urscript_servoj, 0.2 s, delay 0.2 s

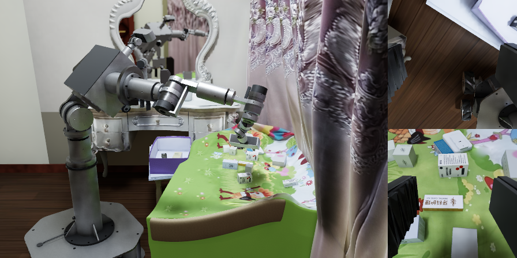R joints 1 9 17 -101 20 16 61, 547 -325 142, 68 46 -57, 56 -83 0, 56. L joints 3 61 -89 -111 -38 147 -42, 351 451 212, -1 0 -100, 3 -100 0, 72. Camera -655 -1512 852, 55 76 -34, 81 -58 0
servoj([0.0147, 0.1608, 0.3032, -1.7681, 0.3561, 0.2835, 1.0670]) # right
rq_move(56) # right
servoj([0.0557, 1.0677, -1.5544, -1.9387, -0.6697, 2.5619, -0.7369]) # left
rq_move(0) # left

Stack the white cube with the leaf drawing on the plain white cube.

servoj([0.0158, 0.2153, 0.3224, -1.7343, 0.3727, 0.3235, 1.0314]) # right
rq_move(54) # right
servoj([0.0515, 1.0739, -1.5467, -1.9384, -0.6679, 2.5630, -0.7421]) # left
